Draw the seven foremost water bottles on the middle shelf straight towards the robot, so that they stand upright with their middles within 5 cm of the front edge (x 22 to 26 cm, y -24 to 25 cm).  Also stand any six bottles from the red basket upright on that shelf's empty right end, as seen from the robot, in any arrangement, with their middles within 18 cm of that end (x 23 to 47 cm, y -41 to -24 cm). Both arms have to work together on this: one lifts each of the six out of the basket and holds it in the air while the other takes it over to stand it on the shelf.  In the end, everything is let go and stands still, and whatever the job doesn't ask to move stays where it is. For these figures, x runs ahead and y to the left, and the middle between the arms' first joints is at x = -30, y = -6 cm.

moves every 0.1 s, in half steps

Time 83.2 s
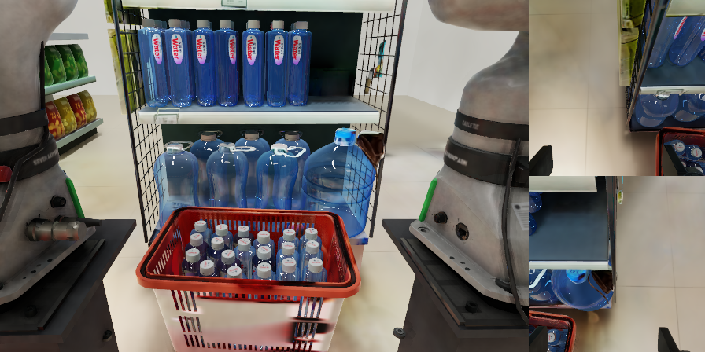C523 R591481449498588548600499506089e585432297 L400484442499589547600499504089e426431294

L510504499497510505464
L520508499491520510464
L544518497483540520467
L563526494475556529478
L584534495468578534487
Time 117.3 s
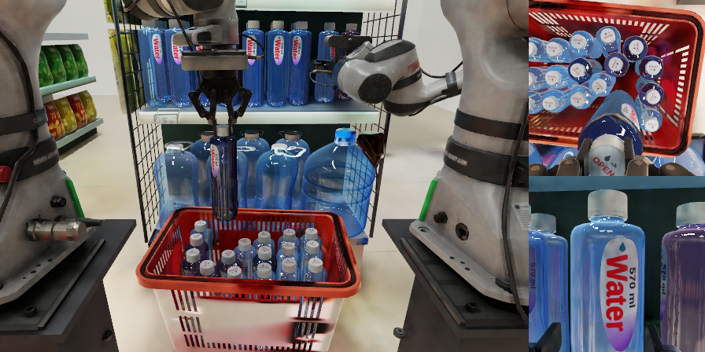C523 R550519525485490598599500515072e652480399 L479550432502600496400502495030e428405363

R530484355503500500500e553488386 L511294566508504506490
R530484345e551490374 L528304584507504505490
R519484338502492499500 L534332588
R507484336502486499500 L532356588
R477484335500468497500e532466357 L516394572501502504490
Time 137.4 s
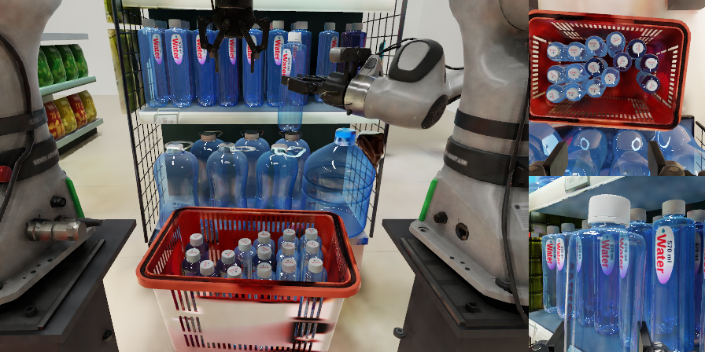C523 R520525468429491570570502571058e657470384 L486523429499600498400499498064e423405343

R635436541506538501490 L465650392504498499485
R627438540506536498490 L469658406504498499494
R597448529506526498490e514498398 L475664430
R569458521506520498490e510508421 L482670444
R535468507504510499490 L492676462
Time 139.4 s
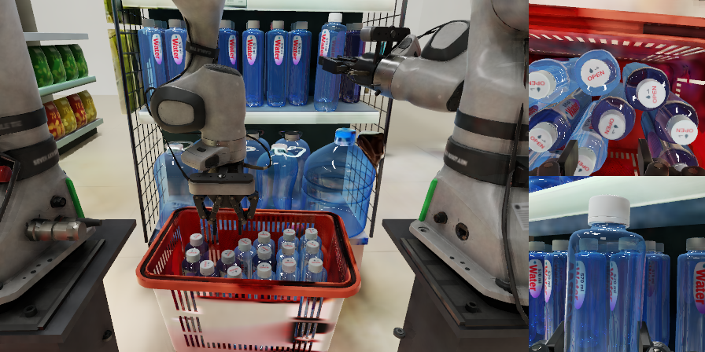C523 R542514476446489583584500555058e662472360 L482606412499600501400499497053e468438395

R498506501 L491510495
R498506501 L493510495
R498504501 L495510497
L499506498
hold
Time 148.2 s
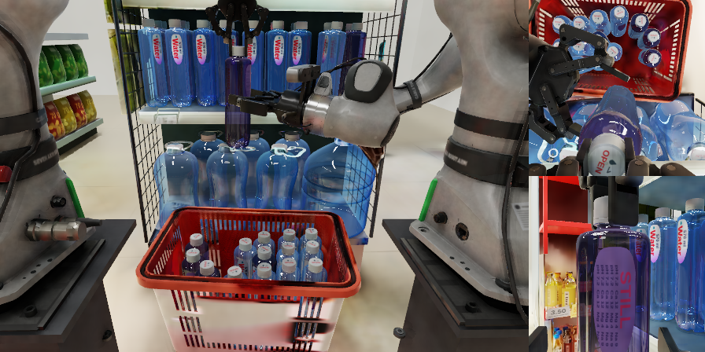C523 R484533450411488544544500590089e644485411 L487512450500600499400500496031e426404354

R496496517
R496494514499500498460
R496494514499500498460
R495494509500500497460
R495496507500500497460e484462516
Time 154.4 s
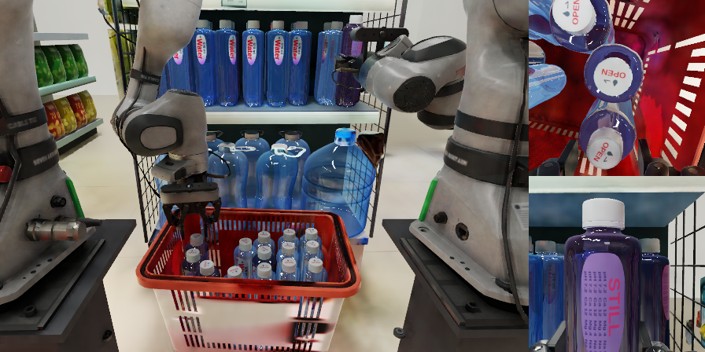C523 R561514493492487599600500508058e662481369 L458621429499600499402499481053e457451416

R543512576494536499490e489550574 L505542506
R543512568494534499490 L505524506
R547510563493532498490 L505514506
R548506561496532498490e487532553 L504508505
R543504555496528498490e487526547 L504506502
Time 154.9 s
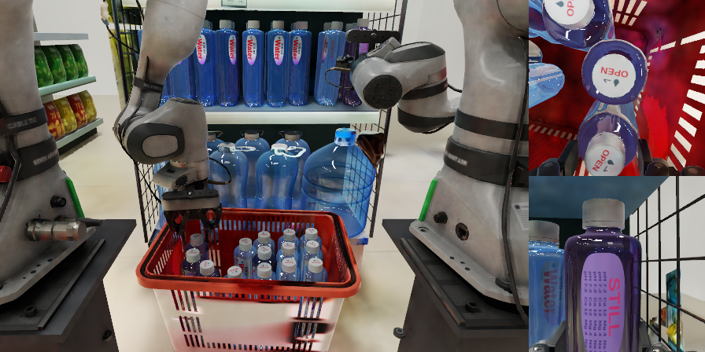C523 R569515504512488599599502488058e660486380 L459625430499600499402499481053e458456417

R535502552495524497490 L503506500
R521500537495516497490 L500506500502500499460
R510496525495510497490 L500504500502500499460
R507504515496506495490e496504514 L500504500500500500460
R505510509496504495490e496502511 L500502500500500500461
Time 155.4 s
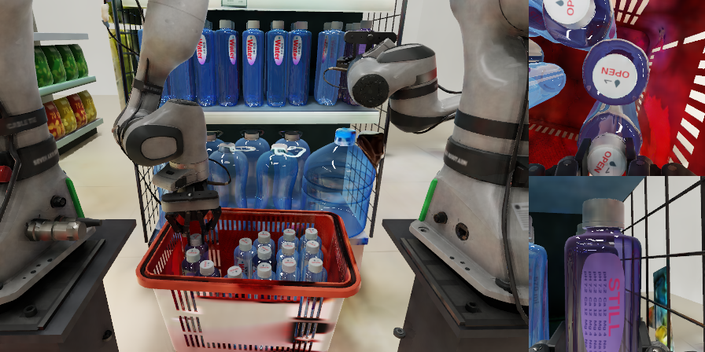C523 R572516509519488598598502481058e658487385 L459625430500600500402500481032e459457417

R505514509496504495490 L498488504500500500469
R504518507496504495490 L498476507500500500469
R502516506496502495490 L498446510500500500470
R502512506 L496416511
R502512506496502495514 L498364510
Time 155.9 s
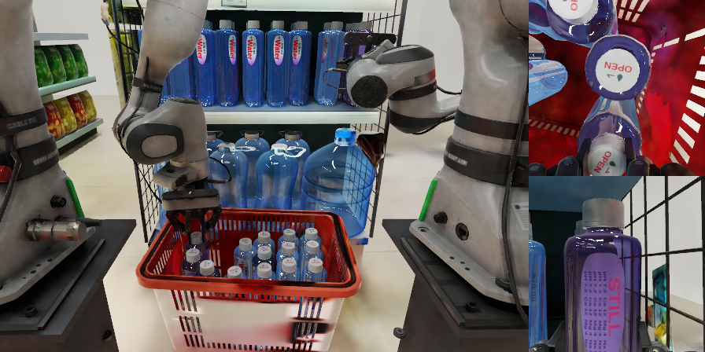C523 R572516509520488597598502480058e658487386 L459624431500600500402500481031e458456417

R502512506496502495514 L495316504
R502512506496502495514e496490511 L492274496
R502514506495502497509e496490511 L490248488
R499514490495502497500 L483236483
R498514476495500497500 L473234483
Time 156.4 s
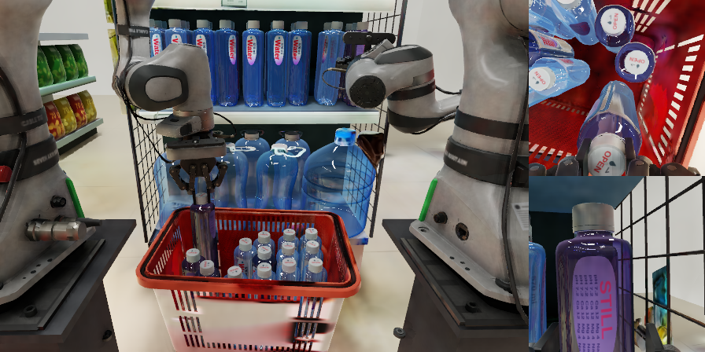C523 R572516509520488597598502480072e658487386 L464593434503600498402503478031e438426404

R491512448495500497500 L460238486504506505490e401324203
R486510421495500497500 L449244483505508509490e464364153
R462508391495478497500 L463244481503512510490e496402142
R442506374496456498500e528440383 L487236487505514509490e500438149
R422508362497434497500e526412353 L516236507508518509490e498466197
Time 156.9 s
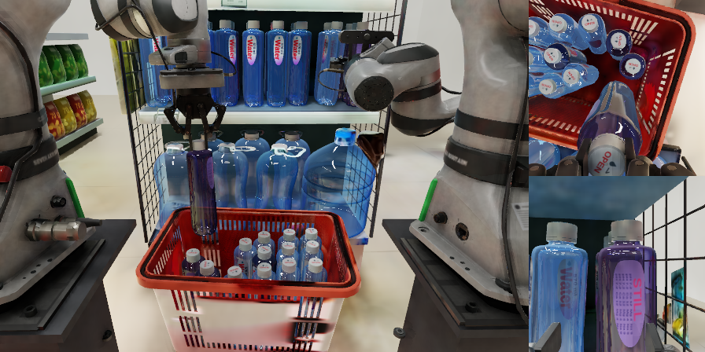C523 R562515497507488599600500493072e659483381 L465558434503600494402502479031e427406370

R417516356496420498500 L539244535514520507490
R407530356494418499518 L567276559512522505490
R395540361493418498518e498418413 L586312566508522504490
R377544371493422498516e495448465 L589354566503522503490
R365546381493424498507 L583380566499520506490
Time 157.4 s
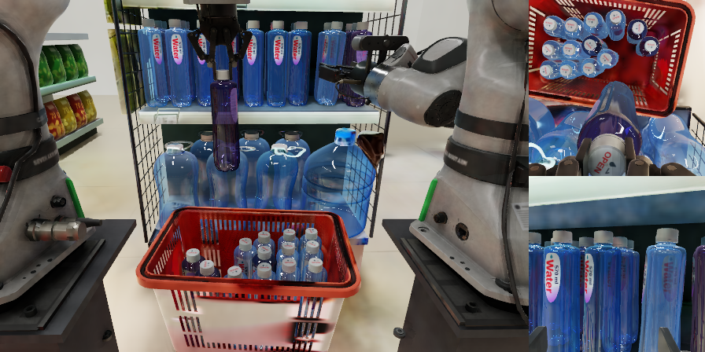C523 R543518473458487590591499542090e662473364 L480522444503600501400503491031e426405347

R360550390494430499500 L557412556498516507490
R356554396493432501500e496526571 L537436547498512507490
R356562399492434499500e493542592 L513460534498506507490
R358568405492436499500 L496472524498502507490
R366564414493440501500 L487478516499502508490
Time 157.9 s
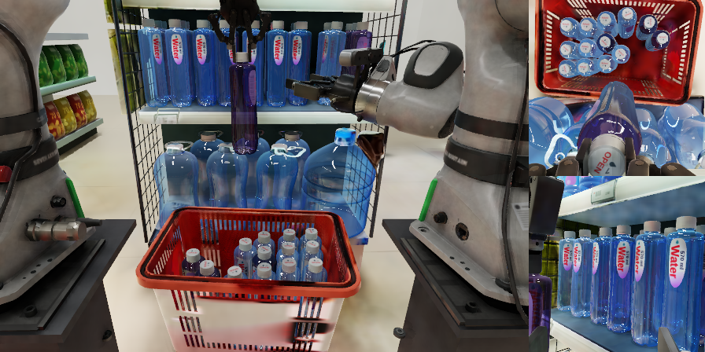C523 R517525454424489565565496576089e660474376 L489515449504600499400504496031e427405354

R374560420493444504500 L483476511502500509490
R400550440491456502500 L481474511502500509490
R427542456491468502500 L481474511502500509490e493500495
R462532477491482502500 L484474508504500507490e493500495
R487526490491492502500 L488482505
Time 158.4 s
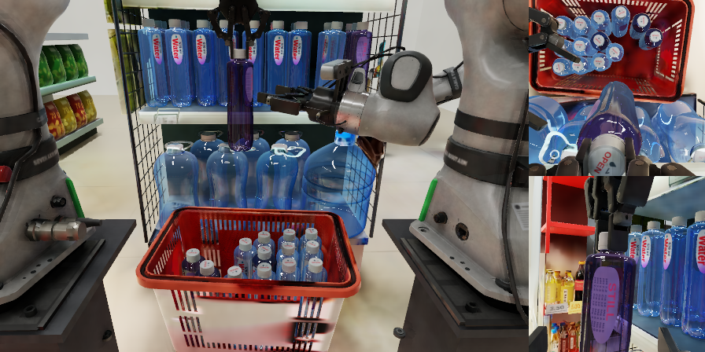C523 R500531444411488544544496589089e655479393 L487513451500600499400500496031e427405355

R503522497490498501500 L494490499
R507518499490500501500 L496496495
R506516498491500502500 L498498494
R506514498491500502500 L498500494
R507512499494502502500 L497500497
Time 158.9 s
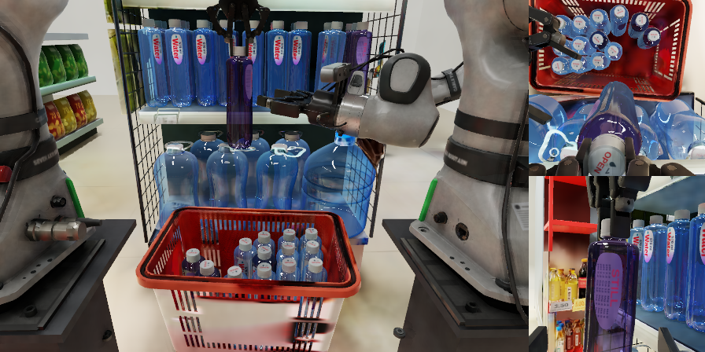C523 R500533443410490543543498590089e655480393 L487512451500600500400500497031e426404355

R506506501 L496502498
L496502498
L496504498
L497504497
L497504497
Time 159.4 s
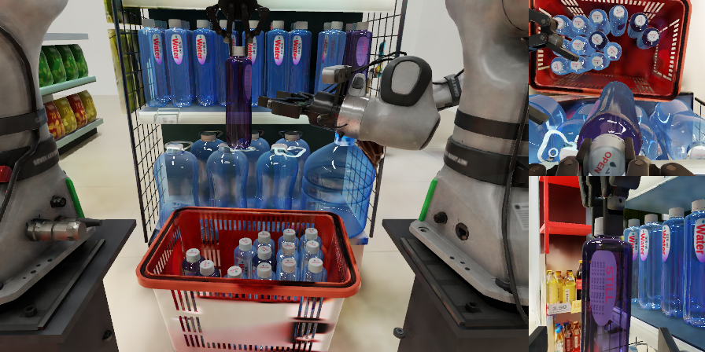C523 R501533444411489545545501589089e656483391 L487512450500600500400500496031e426404354

hold
hold
hold
L503500503
L503500503
L503500503
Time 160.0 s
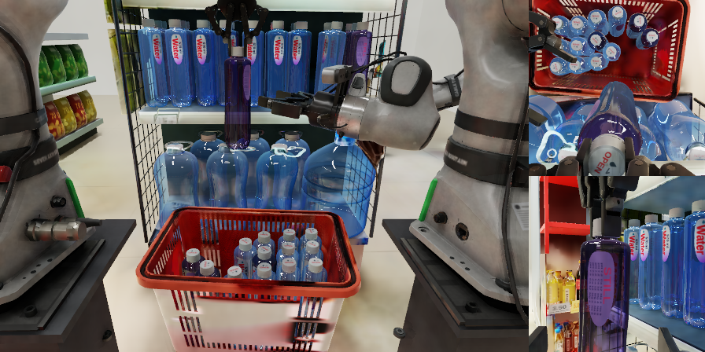C523 R501533444411489545545501589089e656483391 L486512450499600500400499496031e426404354

R485500504 L503500503
R475500510 L503500503
R445498525 L503500503
R420496541e442508605
R411492546e433504613
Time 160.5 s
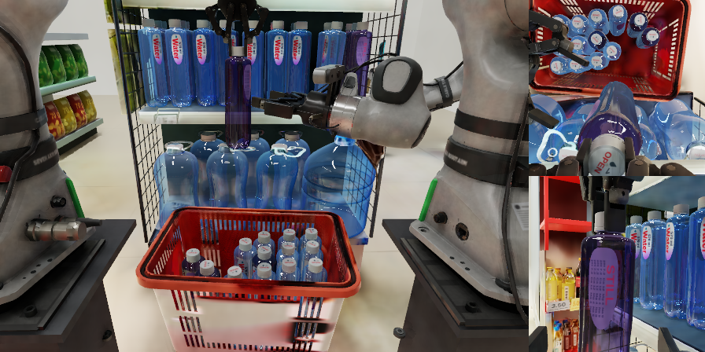C523 R495534446411490544545499590089e653484398 L487512450500600500400500496031e426404354

R412492544
R428494539
R448494538
R473494533e470490536
R489492527497506503500e484490518
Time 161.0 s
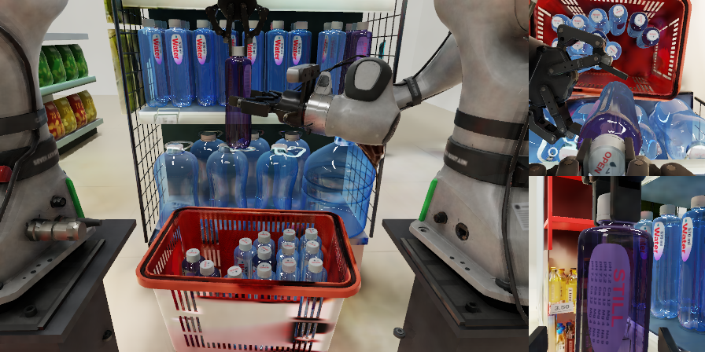C523 R484534450410490542542499591089e643484412 L487512450500600500400500496031e426404354

R497492521497506503500
R500492516498506501500
R502490514498506501460
R500490513498504501460
R499494508498502501460
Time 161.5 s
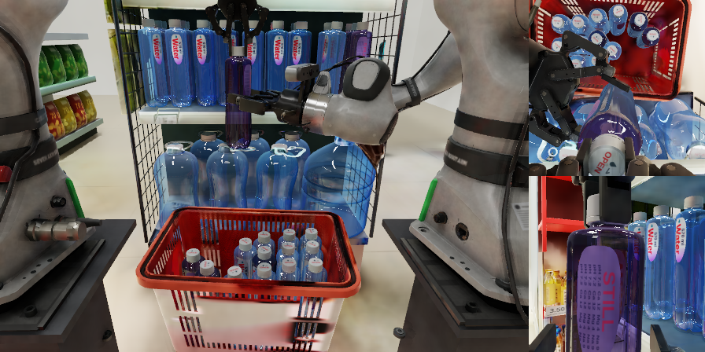C523 R484533451411489544544500590074e643484412 L487512450500600500400500496031e426404354

R499496506500502500460e489472509
R500498503500500500460e489472509
R500500500500500497460
R499500498499498498460 L502502499497500500540
R500500497499498498460 L503502497497500500540
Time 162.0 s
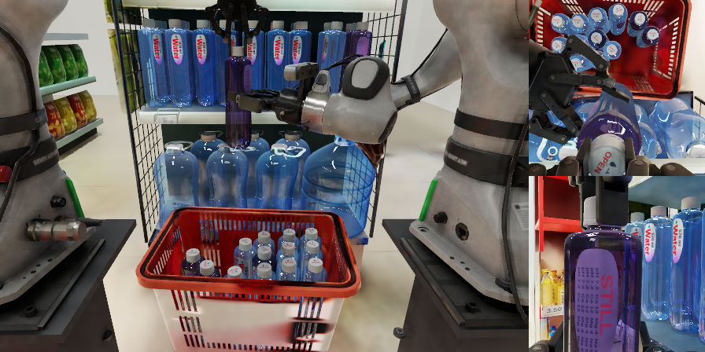C523 R484533452411490545545499589058e642481414 L486512451500600501400500496035e426404354

R500498497500498500460 L503486497497500500540
R500492497 L502474496497500500533
R510486502498504504490 L499462493497500500523
R518480506499508506490 L497456490496500501514
R549470519499518506490 L495468488494500502505
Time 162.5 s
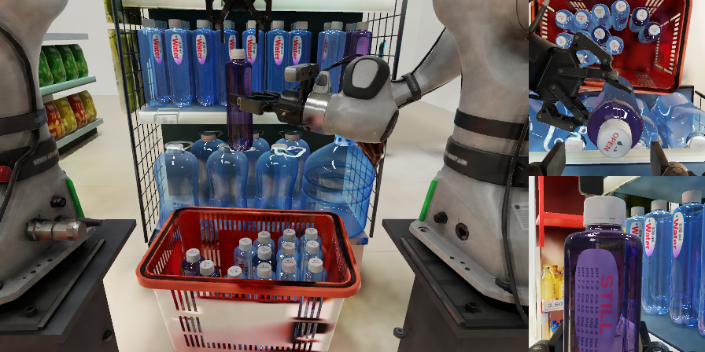C523 R484534453411492545545500589058e642478413 L488506452500600503400500497073e426404352

R580462530501528504490 L493482488493500501500
R614454540503538503490 L493498488493500501500
R636446545504544502490 L493506488493500501500
R648442546504548502490 L494508489492500499500e490498513
R648438543506550501490e575484352 L494508489492500499500e490498513
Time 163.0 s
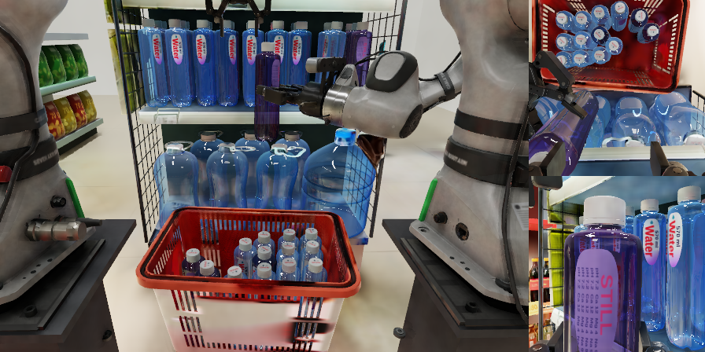C523 R504530462423492564564502577058e651474399 L487504451500600502400500496073e425404351

R643436540506548501490e566490351 L497500503498494501500
R637434540507548502490 L501496517504488502500
R635432541507548502490 L509498536519476510500
R631432542508546501490 L515502555534464519500
R623436538507544499490e524504376 L512522558551462533500
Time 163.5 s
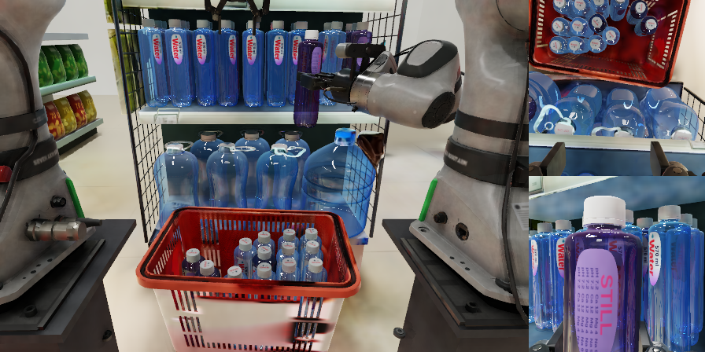C523 R530523472445492583583502555058e660471376 L486503455494599510401495485073e425404351

R615440535507540499490e519510385 L509544552561464543500
R586446525507532499490 L489552540570472546473
R561452517507524499490 L472554531574480545473
R530458508507514499490 L445536528579488541477
R510464502507508499490e507536468 L427520524582494539487
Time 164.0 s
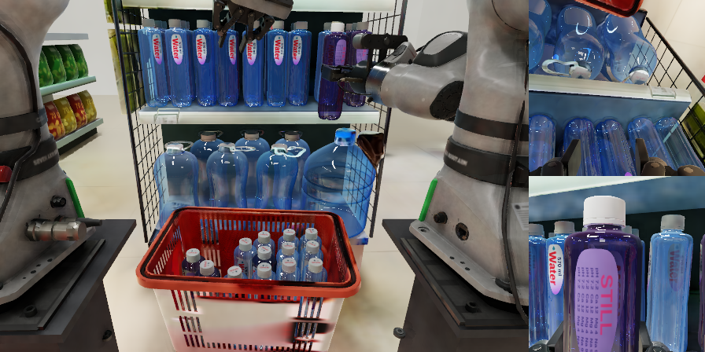C523 R545520476459493591591502541058e661470363 L480509461459578547410476462047e430405352

R500466500508504501490e507540474 L407498523584500532500
R499468498508504501490 L390480518587504529500
R499468498508504501490 L375456518590510527500
R499468498508504501490 L365440516593514524500
R500470500507504502490 L361426517592518520500
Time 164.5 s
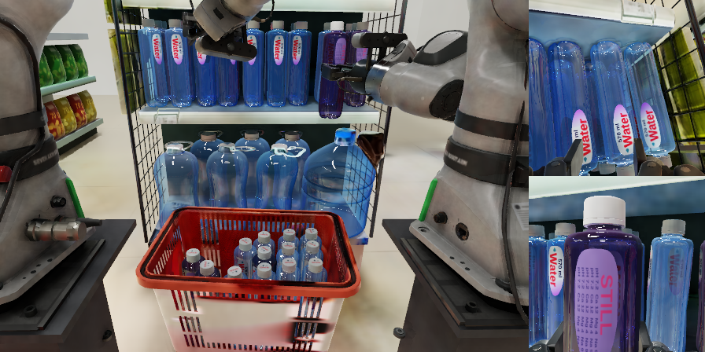C523 R545519476460492591591500540058e661470363 L462506467449539577414482452046e432406345

R500474500505502503490e508552472 L361422517588520515500
R501482502e506548476 L372426521577522511500
R498492501 L383434525565522509500
L418458524544518505500
R494506499 L448478522527516501500
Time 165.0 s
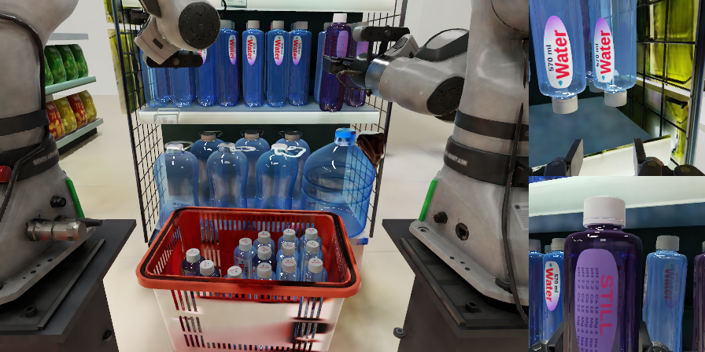C523 R545514476462489592592500538058e662478358 L435490474456491589411499455046e437408337

R494510499 L480498514513512500500
R497512500 L499508506504510499500
R498512501 L510516499500508500500
R498510501 L513520497497508500500
R498508501 L513522497497508500500
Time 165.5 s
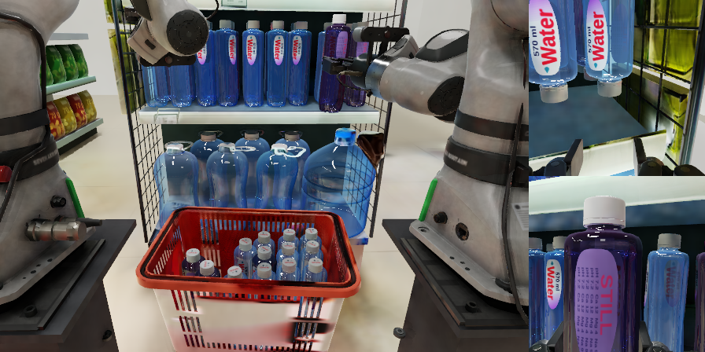C523 R545515476461489592592500539058e662478358 L432488475457486589410501457046e438408338

R497506500 L510522497496508501500
R496504498 L507522496496506501500
R497502500 L504518499
R499502498 L503514500
L501508502
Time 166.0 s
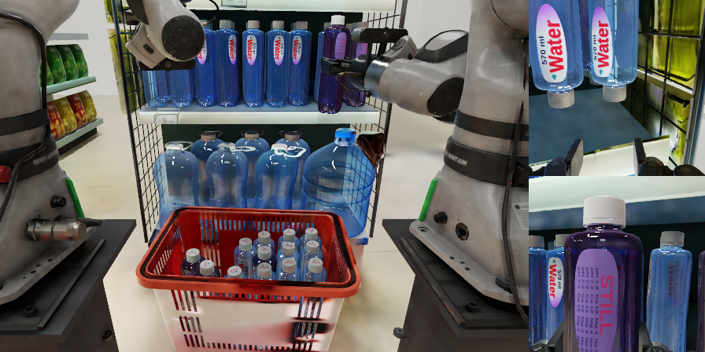C523 R544515476460490591592500540058e662478359 L434490475460487591409500460046e439409338

L501506502
hold
hold
hold
hold
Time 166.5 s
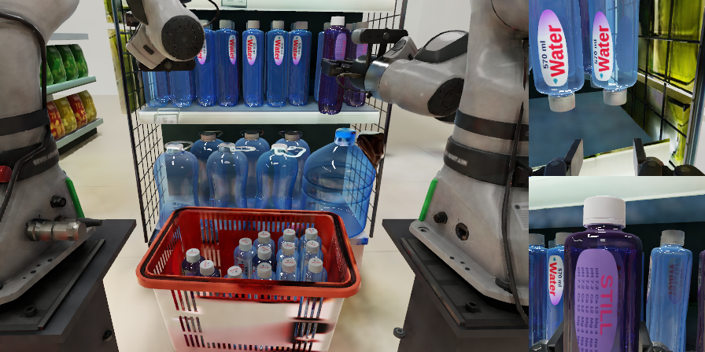C523 R544516476460490591592499540058e662478359 L434491475460488591408500460046e439409339

hold
hold
R502496499
R508496509501506502490 L494498515
R513496518500510500490 L486500527499502498500
R520498533500518500490 L469504560499504498500
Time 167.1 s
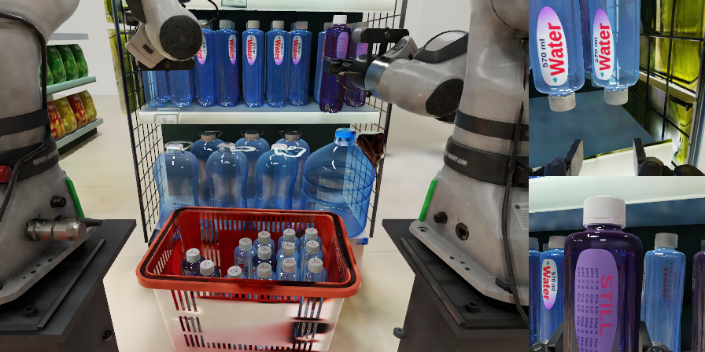C523 R546515478463488592593500537058e662478360 L433490476461487591408499461046e438408341

R523502546497526500490 L451512585
R525508555496530498490 L442516603499502496500
R523512559496532495490 L441520611
R521512560496532495490 L452518605
R523510562496532495490 L463516596
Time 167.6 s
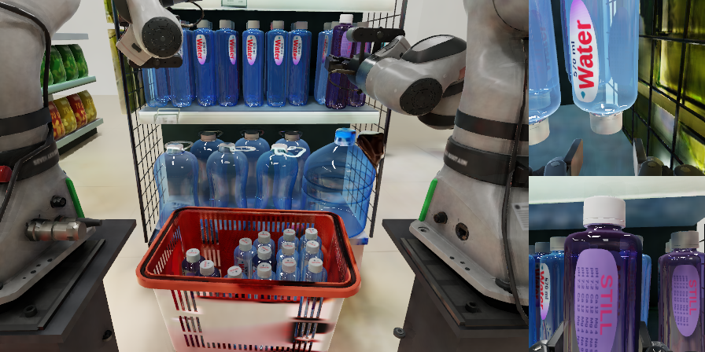C523 R552514486481487597598501519058e662479368 L423491493464488592407500463046e433406357

R523510562496532498490e492556569 L475514576
R524510563496534498490e489554571 L483510558
R523512562495534497490 L494514536
R521512563493532495490 L501516520
R518514556493528495490 L503514510
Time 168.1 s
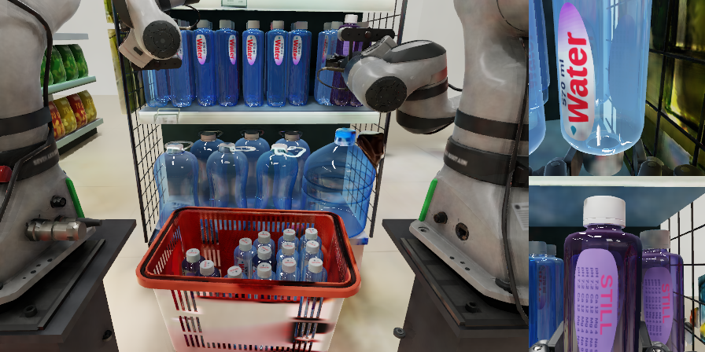C523 R557514496501487599600502499058e660484380 L420493501463489592407502463046e426406368

R517514551492526496490e482542559 L502508506
R509514536492518496490e486532543 L503504503
R502512524493510495490 L503504503
R497514515495504494490 L501504502499500506460
R499520511495502494490 L501504502499500506460
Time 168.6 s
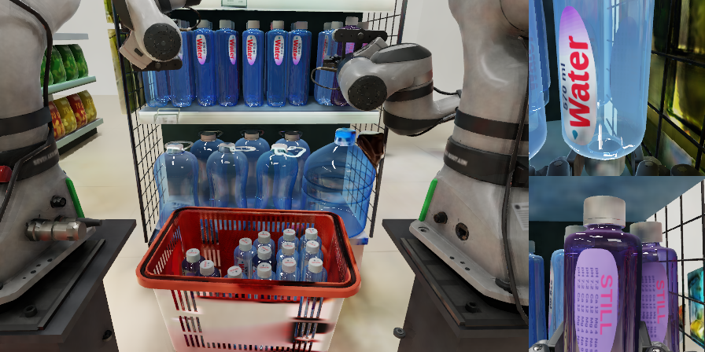C523 R559515500509488599600503491058e658487387 L420493502463488592407502463037e425406370

R501524510495502494490 L501494502498500504460
R499526508495502494490e494500515 L500484500500500503468
R496520508495502494490e493496516 L500480500500500503469
R494512508496500495490 L500478500500500503470
R494508508498500494514 L500478500500500503470
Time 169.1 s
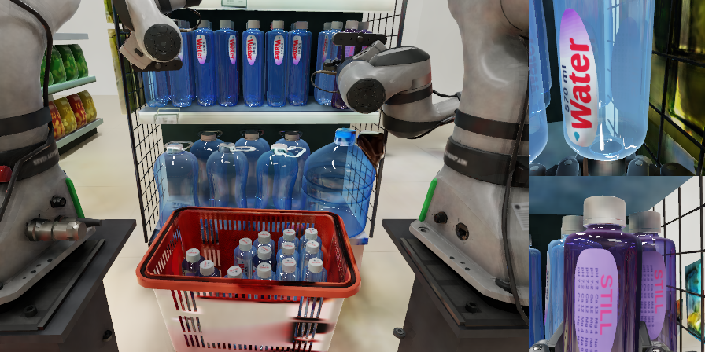C523 R559517500510489599599502490058e658487388 L421493502463488592407501463031e425406370

R496508508496500495514 L499478498
R498510507496500495514 L499478498
R498512507496500495509 L499478498
R498518507495500494500 L500478497
R498518504493500495500e498488507 L502478496
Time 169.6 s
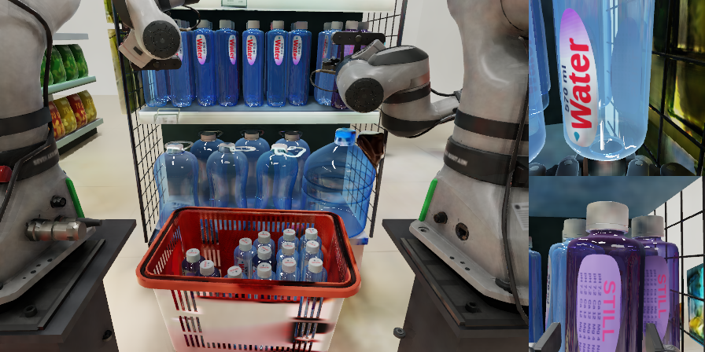C523 R559516501511488599599502489072e657486389 L420493502463490593407500463031e425406369

R498516501495500497500 L502478496
R499510498 L502478496
R502506499 L502482496
L499490496
L496498495
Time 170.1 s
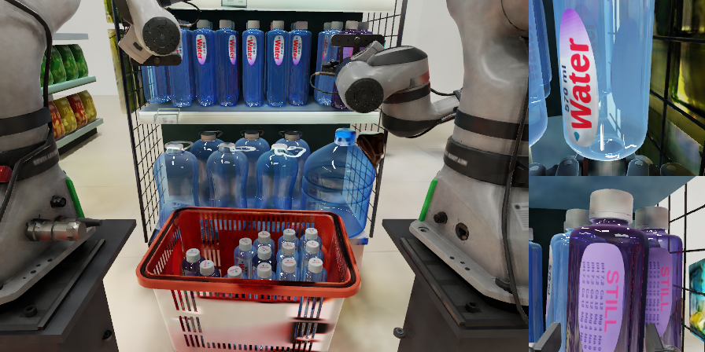C523 R559518501510490599599500490072e657485390 L421490502464488593407499464031e427406367

L496502495
L497504497
L499502498
hold
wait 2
R498500486 L499500490
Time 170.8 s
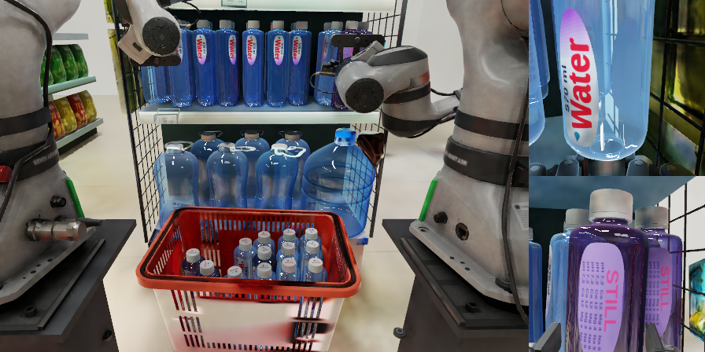C523 R559518501510490599599500490072e657485390 L420491502463488592407499463030e427406366

R498498473 L499502480
R495496447 L500502459
R496494423 L499502439
R507510411502488499500 L500498438
R521526407503476497500 L502494443
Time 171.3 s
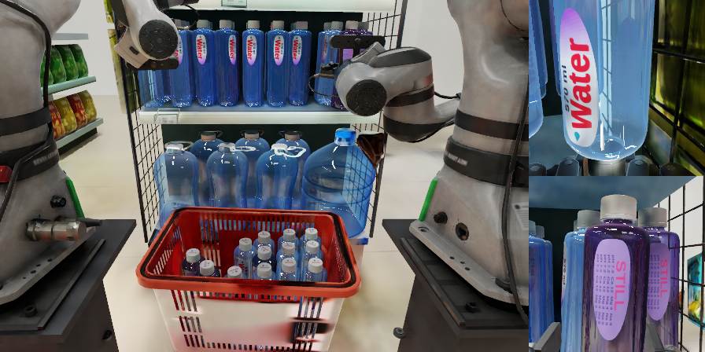C523 R557520493508491599600500492072e658483386 L420492495463489592407500462030e430405362

R542550416504464499500e530416364 L502490462
R557568424503456500500e522400354 L502492480
R563580429502450499500 L501502492
R557586431499448498500 L502516499
R548588436499446498500 L503522500
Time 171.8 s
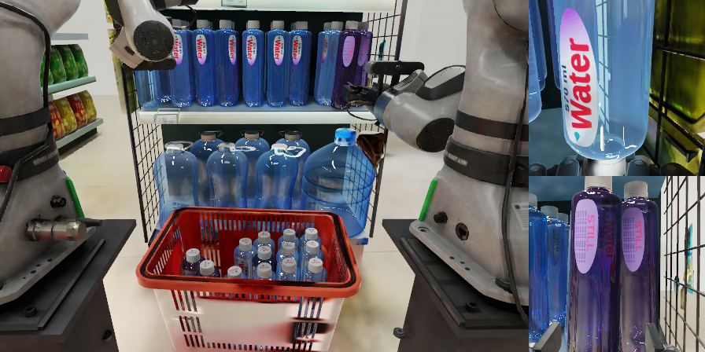C523 R567532480482489598598501518072e661471365 L420492491463487592407500463030e432405357

R540590441499444498500e487434456 L504524502
R526574453499452498518e490458475 L504520505
R520560465497462497518 L505516506
R508536478497478500516 L505514506500500500515
R498520486497486500507 L505510506500500500515
